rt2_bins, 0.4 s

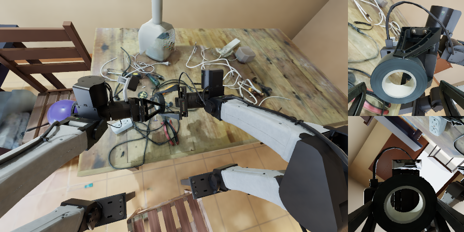R 289 -47 194, 14 98 -17, -78 0 -63, 71. L 283 -25 193, 14 -97 -22, -61 -26 75, 98. Camera 49 1 566, 43 -19 -88, -21 -97 11

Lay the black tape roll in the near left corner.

0 128 128 128 128 128 128 81 128 122 126 127 129 128 2
